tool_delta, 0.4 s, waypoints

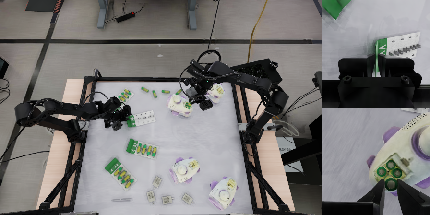R 158 865 434, -32 93 -17, -46 0 89, 13. L -187 1003 394, 55 82 14, 80 -57 22, 4. Camera 1031, 0 91 42, 100 -1 0

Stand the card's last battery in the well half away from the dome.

R494500516500499500512 L500500491499500500510
